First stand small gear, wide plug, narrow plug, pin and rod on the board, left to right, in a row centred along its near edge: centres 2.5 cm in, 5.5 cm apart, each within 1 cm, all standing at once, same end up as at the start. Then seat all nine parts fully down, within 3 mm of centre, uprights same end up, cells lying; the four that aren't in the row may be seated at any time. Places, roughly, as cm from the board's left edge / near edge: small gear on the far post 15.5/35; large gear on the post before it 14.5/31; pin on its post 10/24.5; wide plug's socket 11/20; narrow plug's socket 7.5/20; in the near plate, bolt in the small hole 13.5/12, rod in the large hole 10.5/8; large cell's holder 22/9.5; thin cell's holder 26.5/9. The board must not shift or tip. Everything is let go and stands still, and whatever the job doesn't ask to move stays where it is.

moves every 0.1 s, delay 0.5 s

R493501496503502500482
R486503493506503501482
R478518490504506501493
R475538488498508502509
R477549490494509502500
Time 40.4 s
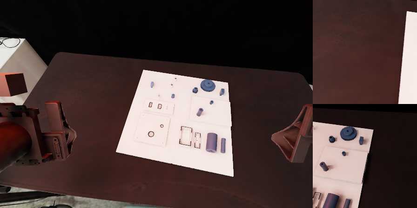C558 R567581275503565576600504492073 L447579282498566575600503499073

R481553491493511501500
R482551491494511500500
R481552491494511500500
R489544492494510499500
R489546492493510499500
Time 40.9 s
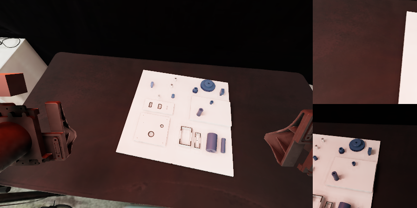C558 R557584275504557582599507490055 L447579282498566575600503499073

R486549492494510498500
R482553490494509498500
R489548489493508497500
R495543489494508497500
R496537490496508497500
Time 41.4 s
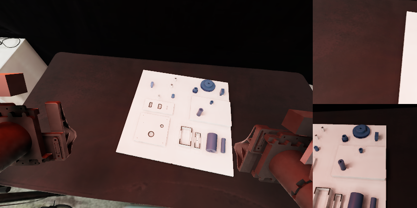C558 R548595274510558581598509481055 L447579282498566575600503499073

R496538489495507497500
R498537488495506497500
R500532489495505497500
R503529489495503496500
R504528490495503496500
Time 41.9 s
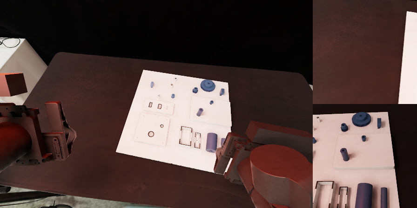C558 R540606274515559579596510475055 L447579282498566575600503499073

R506529489494502496500
R506530488494502495500
R505529488494501495500
R505528488494501495500
R505524489494501496500
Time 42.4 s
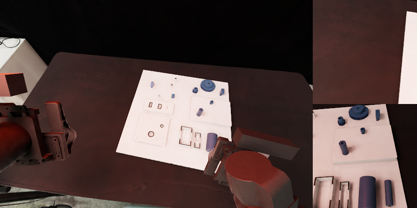C558 R538611273519559578595509470055 L447579282498566575600503499073

R505522489494500496500
R504520490495500497500
R505520490495500496500
R505520489495500496500
R505520489494500496500
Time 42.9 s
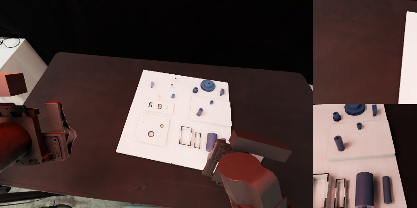C558 R539615273521560577594508468055 L447579282498566575600503499073

R505520489495500496500
R505520489495500496500
R505520489495500496500
R504520489495500496500
R504520489495500497500
R504520489494500497500
R504520489494500497500
R504520490495500496500
R504520490495499496500
R504520489494499496500
R504520489494499496500
R504520489494500496500
R504520489494500496500
R505520489494499496500
R505519489494499496500
R504519489494499496500
R504519489494500496500
R504519489494500496500
R504519489495499496500
R504519489495499496500
R504519489494499496500
R505512503496499497500
R505506517497498498500
R503503520497497498500
R505501529498497498500
R505503534497496498500
R507507532496496497500
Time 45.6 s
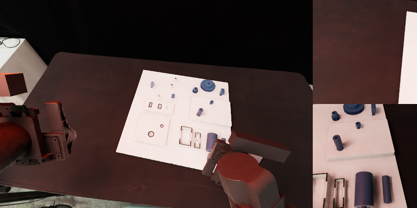C558 R538615273521560577594508468055 L447579282498566575600503499073

R506512528495496497500
R504515526496496498500
R502523514495496498500
R501529501494497497500
R500530492493497497500
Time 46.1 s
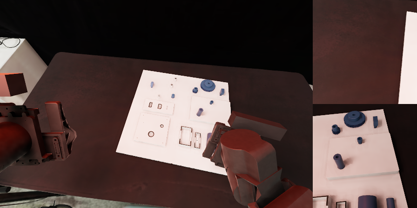C558 R541614286522559577594508466055 L447579282498566575600503499073

R501531489493498497500
R502534486492499496500
R503535484492499496500
R503534485492499496500
R503532486493499497500
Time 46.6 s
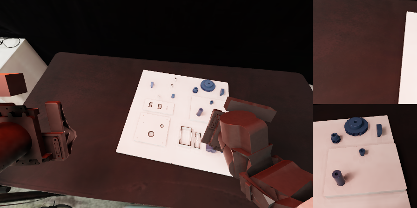C558 R541616294521559578594509468055 L447579282498566575600503499073

R502532487493499497500
R501533485493499497500
R502532485493499497500
R502528485493499497500
R502525486493499496500
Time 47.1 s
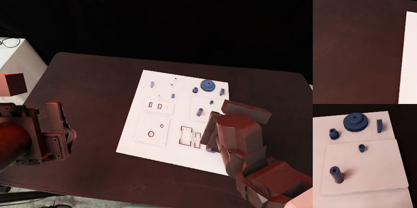C558 R541620294522559578594508468055 L447579282498566575600503499073

R501524486493499497500
R501523487494499497500
R502523487494499497500
R502523486494499497500
R502524486493499496500
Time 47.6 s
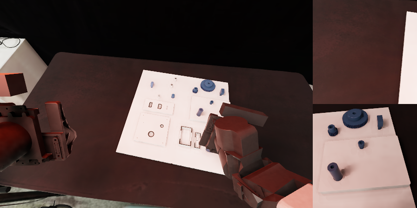C558 R541622293522559577594508467055 L447579282498566575600503499073

R502524486493499496500
R502523486493499497500
R502522486493500497500
R502522486493500497500
R502522487494499497500
R502522487494499497500
R502522487494499497500
R502522486493499497500
R502522486493500497500
R502522487494499497500
R502522487494499497500
R502522486493499497500
R502522486493499497500
R502522487494499497500
R502522487494499497500
R502522486493499496500
R502522486493500497500
R502522487494500497500
R502525486493499496500
R503528486492499496500
R503531485491499496500
R503532485491500495500
R503529486492500496500
R502525486493499496500
R502515487495499497500
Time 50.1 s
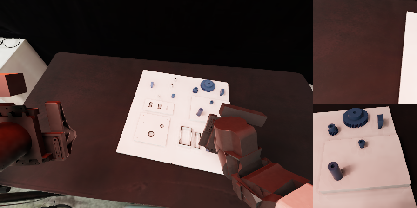C558 R541623293522560577594508468055 L447579282498566575600503499073

R502508488497499498500
R502508489497499498500
R501509489497499498500
R501509489497500498500
R502509488497500498500
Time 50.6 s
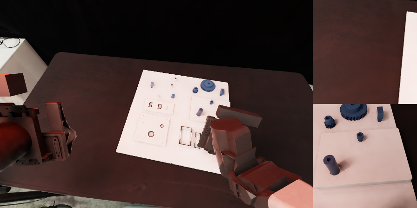C558 R541626293523562576594505467055 L447579282498566575600503499073

R502509489497499498500
R502509489497499498500
R502509488497499498500
R501509488497499498500
R501509489497499498500
R502509489497500499500
R502509489497500499500
R501509489497499498500
R502509489497499498500
R502509488497499498500
R502509488497499498500
R501509488497499498500
R502509488497499498500
R502509489497500498500
R502509489497500498500
R501509489497499498500
R502509489497499498500
R501509488497499498500
R501509488497499498500
R501509488497499498500
R501509488497499498500
R502509489497499499500
R501509489497499499500
R501508490497500499500
R501507491
R501507491
R501507491
R501507491
R501507491
R502506493
R502504496
R501502498
R501501499500500499460
R501501499500500499460
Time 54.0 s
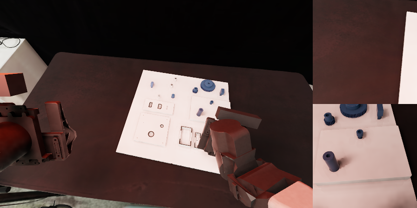C558 R541627291523563575595504468055 L447579282498566575600503499073

R501501499500500499460
R501501499500500500472
R501501499500500500472
R501501499500500500472
hold
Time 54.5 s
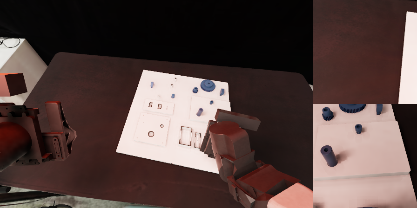C558 R541628290523563574595504468029 L447579282498566575600503499073

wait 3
R500493501502500501490
R499484503504500502490
R499477504506500502490
R498474505507500503490
R495463508507500503490
R491451512506499503490
R475458517502497502490
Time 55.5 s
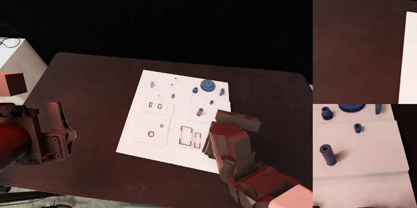C558 R542627290523562575594504468029 L447579282498566575600503499073

R460464525502496502490
R462478521500496502490
R463492518498496501490
R465495516497497500490
R465491517499497501490
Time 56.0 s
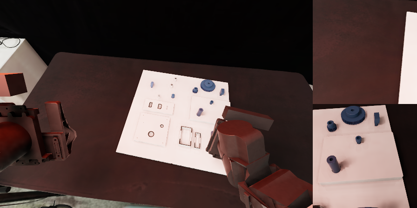C558 R540616290521561577595506469029 L447579282498566575600503499073

R471495516
R478504514500500502490
R488514509498501500490
R493517506498501499490
R497514504498501499490
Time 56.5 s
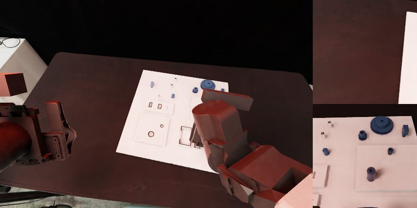C558 R525610294515563576597506476029 L447579282498566575600503499073

R499513503
R500516501498501498490
R500519500497501498490
R501522498496501497490
R501522498496501497490
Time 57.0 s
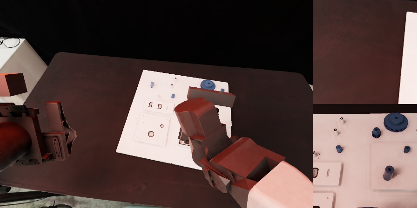C558 R521612295514564576597506476029 L447579282498566575600503499073

R501521498496501498490
R500517499497501498490
R499514500497501499490
R499513501
R499512501
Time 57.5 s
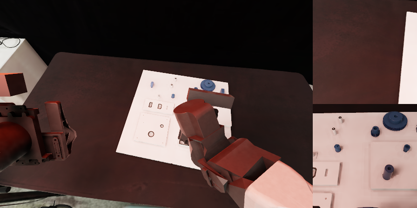C558 R521615295516564575597505475029 L447579282498566575600503499073

R499512501
R499512501
R499512501
R499512501
R499509501
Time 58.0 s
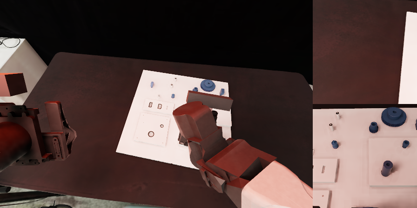C558 R522616295516565575597505475029 L447579282498566575600503499073

R499503501
R499499502
R499498502
R499498502
R499498502
R499498502
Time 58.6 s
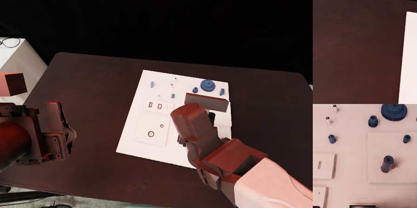C558 R522619294517566573597503474029 L447579282498566575600503499073

R499498502
R499498502
R499498502
R499498502
R499498502
R499497501
R499497502
R499497502
R499497502
R499497502
R497499503
R496501505502499501490
R496501505
R497504502501499500490
R499507499499499499490
R499509499498500498490
R500510498498500498490
R500509498498500498490
R500506498
R500506499498499498490
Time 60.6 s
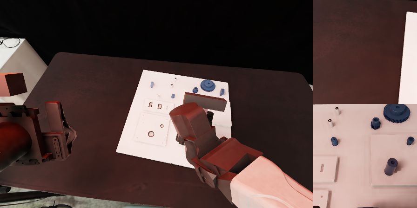C558 R521620296517565574597504474029 L447579282498566575600503499073

R501507498
R501508498
R501508498498500499490
R501510498497500498490
R501511497497500498490
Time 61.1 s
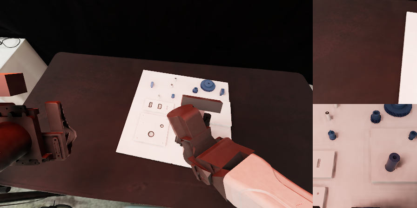C558 R521624296518567572597502474029 L447579282498566575600503499073

R502511497497500498490
R503510497497500498490
R500500500500500500490
R500500500
hold
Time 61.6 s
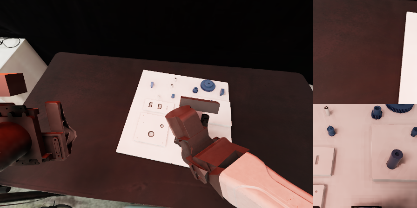C558 R520626295518568571597501475029 L447579282498566575600503499073

hold
R501503499499500499490
R501506498
R501506498
R501506499
R502505499
R502505500
R502505500
R502505500
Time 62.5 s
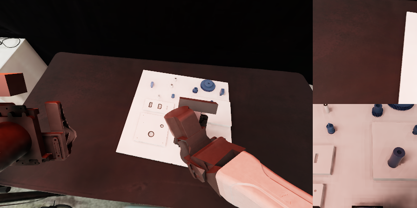C558 R520627296519568571597500474029 L447579282498566575600503499073

R502505501
R503508500
R504511498497501498490
R504511498497500498490
R504511498497500498490
R504511498497500498490
R504510498497500499490
R504511498497500499490
R504511498497500499490
R503511498497500498490
R503511498497500498490
R504510498497500499490
R502502499499500500490
R500493500501500501490
R500493500501500501519
R500493500501500500519
R498486502503500502518
R497479505506500503500
R496470506508500505500
R496463506509500506500
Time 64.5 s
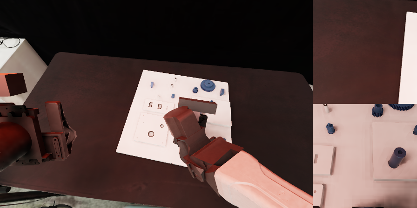C558 R520627296519568571597500474029 L447579282498566575600503499073

R498450506509500505500
R500441506507500504500
R511450495505500502500
R522462485504500502500
R523477481
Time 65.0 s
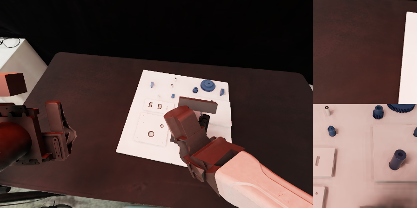C558 R520625297518566573597502474046 L447579282498566575600503499073

R531491474501500500486
R537499470501500500486
R537499471502500500495
R536496472503500500507
R535499471503500500500
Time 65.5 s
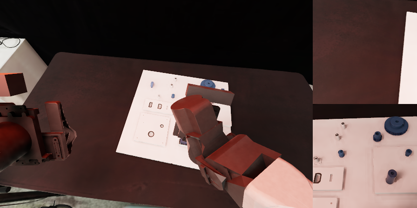C558 R521608295515561577596509474046 L447579282498566575600503499073

R535504469
R536506469500500499500
R536506469501500499500
R531506472
R524515477498499498500
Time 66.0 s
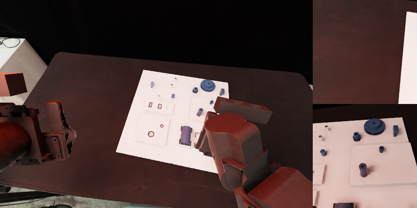C558 R534607286517558580595511472032 L447579282498566575600503499073

R518523481496498497500
R515527482494498497500
R510526484494499497500
R506520489495499498500
R504518491496499498500
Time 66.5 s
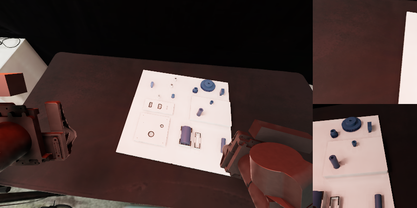C558 R546608276519556581594511469032 L447579282498566575600503499073

R503520491495500498500
R504522490495500498500
R505521491495501498500
R504519490495501498500
R504519491496501498500
